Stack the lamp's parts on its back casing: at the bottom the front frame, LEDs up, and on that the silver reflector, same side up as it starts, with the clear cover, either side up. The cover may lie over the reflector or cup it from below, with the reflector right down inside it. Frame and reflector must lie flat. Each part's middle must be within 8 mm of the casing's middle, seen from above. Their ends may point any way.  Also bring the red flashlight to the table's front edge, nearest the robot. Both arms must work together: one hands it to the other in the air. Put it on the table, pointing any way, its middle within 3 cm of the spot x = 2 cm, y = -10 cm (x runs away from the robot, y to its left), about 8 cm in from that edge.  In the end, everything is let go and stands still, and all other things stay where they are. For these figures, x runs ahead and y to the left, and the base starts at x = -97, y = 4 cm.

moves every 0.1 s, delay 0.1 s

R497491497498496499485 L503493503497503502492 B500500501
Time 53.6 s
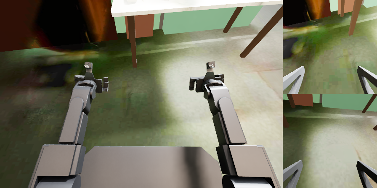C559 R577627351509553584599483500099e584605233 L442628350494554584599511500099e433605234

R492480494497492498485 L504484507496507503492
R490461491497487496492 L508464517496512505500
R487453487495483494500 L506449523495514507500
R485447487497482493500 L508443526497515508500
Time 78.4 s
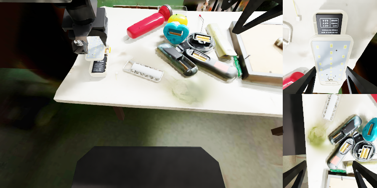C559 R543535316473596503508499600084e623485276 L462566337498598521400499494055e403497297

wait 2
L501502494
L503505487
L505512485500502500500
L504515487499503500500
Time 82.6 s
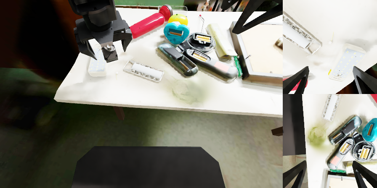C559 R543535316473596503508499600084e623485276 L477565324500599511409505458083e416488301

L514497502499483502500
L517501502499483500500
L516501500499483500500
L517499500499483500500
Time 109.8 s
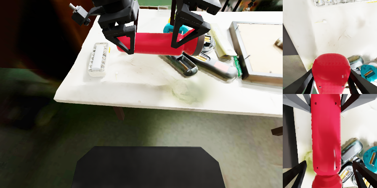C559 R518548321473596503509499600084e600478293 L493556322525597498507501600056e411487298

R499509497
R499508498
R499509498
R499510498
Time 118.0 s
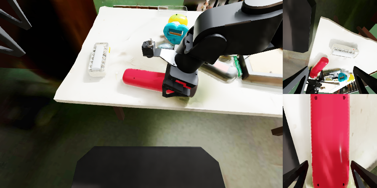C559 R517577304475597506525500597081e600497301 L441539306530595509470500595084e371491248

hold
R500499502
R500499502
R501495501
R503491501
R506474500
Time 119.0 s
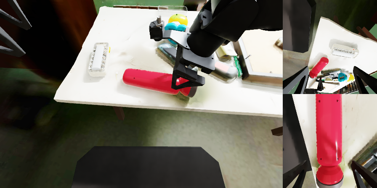C559 R523561304478597505525501597081e607489293 L441539306530595509470500595084e371491248

R524481518502501501500
R528490524501503499500
R529493529501504498500
R530497529501504497500
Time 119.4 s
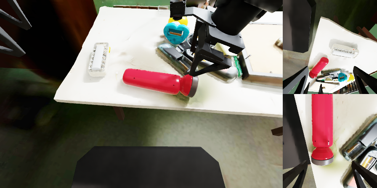C559 R533556310478598504523501597081e616489286 L441539306530595509470500595084e371491248

R531499530501504498500
R521498520501503499500
R522499521500504498500
R525499521
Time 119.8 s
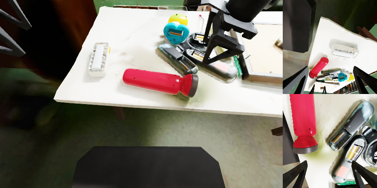C559 R541557317482598504524501597081e619490282 L441539306530595509470500595084e371491248

R532499529500504498500
R524500521501505498500
R522500520501504498500
R525500520499501498500
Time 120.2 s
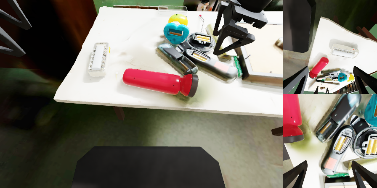C559 R550556325485599504525500597081e621490281 L441539306530595509470500595084e371491248

R533501529500504498500e501496497
R524501521500505499500e499493497
R525499519500504497500
R525496522
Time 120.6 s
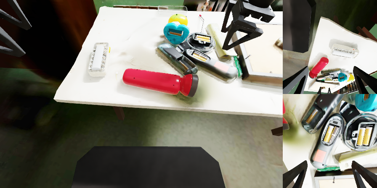C559 R560557332487599502527501596081e621489281 L441539306530595509470500595084e371491248

R531498528501503497500
R521500520501504498500
R520501518500503498500
R525503519499501497500
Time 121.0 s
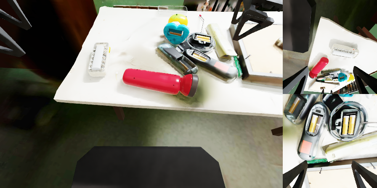C559 R569556340490599503528500596081e620489281 L441539306530595509470500595084e371491248

R531503527499503497500
R518503519499502498500
R517502519500502498500
R522503520499500497500
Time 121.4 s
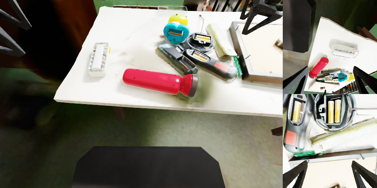C559 R578557347492600502529500596081e619490283 L441539306530595509470500595084e371491248

R529503527499503496500
R519503519500503498500
R517502518500502498500
R519502518e485501514
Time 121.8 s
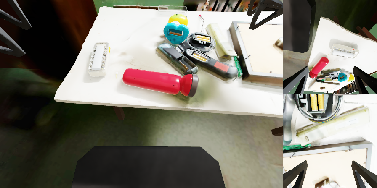C559 R587557354496600502530500595081e615491287 L441539306530595509470500595084e371491248

R520502521499503498500
R519501518499503497500
R512502513
R509503510
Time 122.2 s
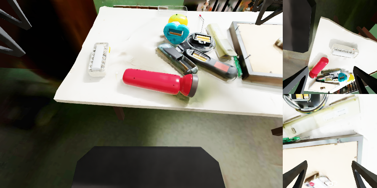C559 R594557360498600501532500595081e611492291 L441539306529595509470500595084e371491248

R507502508500501499500
R505501509
R502501507500500499500
R503502507
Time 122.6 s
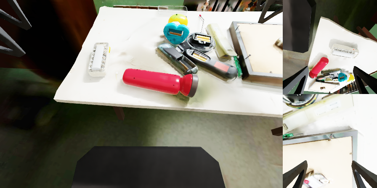C559 R598557363499600501534499594081e609493294 L441539306529595509470500595084e371491248

R503502506
R503502507
R501502505499500499500
R498501503
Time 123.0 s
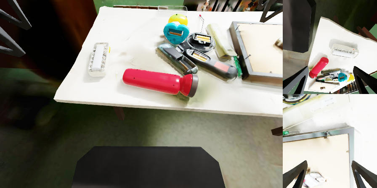C559 R601558364500600501534499594081e607494295 L441539306529595509470500595084e371491248

R496502502
R497502501
R496502501
R496502501
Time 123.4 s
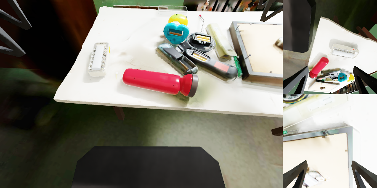C559 R601558365501600500534499594081e606494296 L441539306529595509470500595084e371491248

R496502500
hold
hold
hold
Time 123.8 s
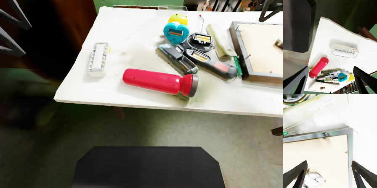C559 R600558365501600500533500594081e605494297 L441539306529595509470500595084e371491248

B505501505
B509503510
B514505515
B517507517
B518508518
B518509518
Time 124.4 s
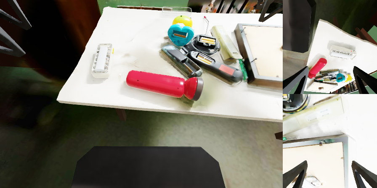C560 R601556365501600500532500595081e607493297 L443538305529595510468500595084e374490245

B518509518
B518509518
B518508518
B518508518
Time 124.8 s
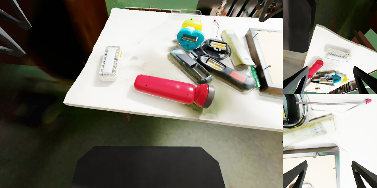C560 R601559370501600500533500594081e607495301 L442541310529595510469500595084e373492252

B518508518
B518508518
B518508518
B518508518
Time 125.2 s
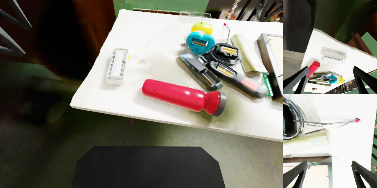C559 R598558367501600500532500595081e604494298 L440540306529595510468500595084e371491247

B518508518
B518508517
B518508517
B518508517
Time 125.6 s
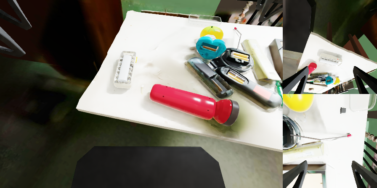C560 R600558364501600500532500595081e606494296 L441540304529595510469500595084e372491245

B518508518
B518508518
B518508518
B518509518
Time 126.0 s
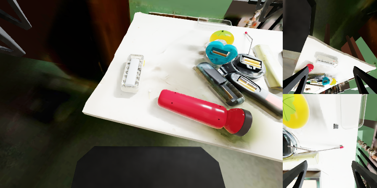C559 R596559366501600500530500595081e604495298 L439540303529595510467500594084e371492242

B518509518
B518508518
B518508518
B519508518
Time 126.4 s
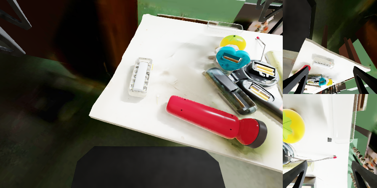C559 R597560364501600500533500594081e603496296 L438541305529595510469500595084e369493247

B519508517
B519508517
B518508518
B514506513
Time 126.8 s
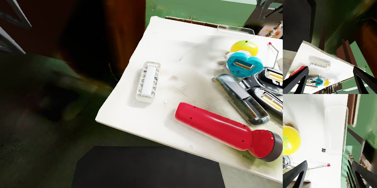C559 R596558369501600500532500595081e603495300 L438540308529595510469500595084e369491249

B509504508
B505502503
hold
hold
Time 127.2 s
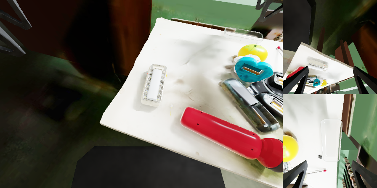C559 R601559363501600500533500594081e606496295 L442541305530595509470500595084e372492247

hold
R500509502
R499517503
R499525502
R499524504501501500500
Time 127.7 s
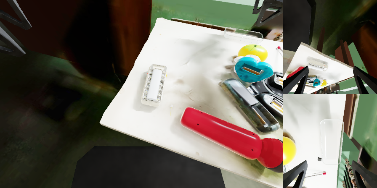C559 R601564363501600499533500595081e606498296 L442541305530595509470500595084e372492247

R498520504
R498518502
R499517502
R499516501
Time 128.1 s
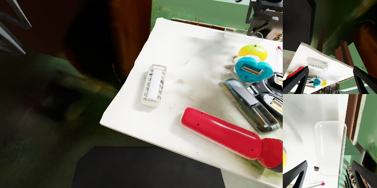C559 R601573364501600500533500594081e607503297 L442541305530595509470500595084e372492247

R499512501
R499508502
R500507502
R499506502
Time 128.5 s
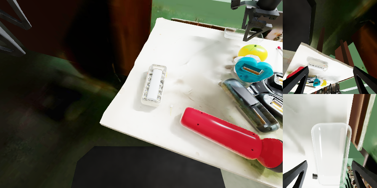C559 R601578363501600500533500594081e607506297 L442541305530595509470500595084e372492247

R499506502
R499506503
R499504503
R499503503
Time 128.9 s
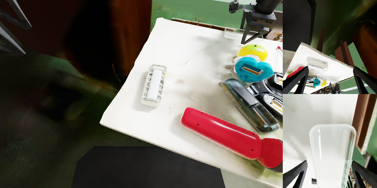C559 R601581363501600500533500594081e607507297 L442541305530595509470500595084e372492247

R499502504
R498501503
R498500503
R498500503
